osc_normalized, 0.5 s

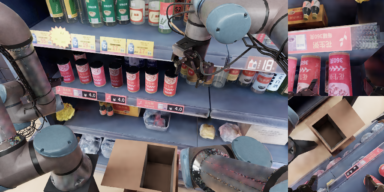R 222 -116 -41, 6 2 -100, 70 71 6, 88. L 431 513 -218, 90 -26 -34, 28 96 0, 88. Camera -328 -6 373, 74 6 -67, 8 -100 0

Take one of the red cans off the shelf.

[-0.005, 0.145, -0.109, 0.000, 0.013, -0.292, -1.00, 0.000, 0.000, 0.000, 0.000, 0.000, 0.000, -1.00]
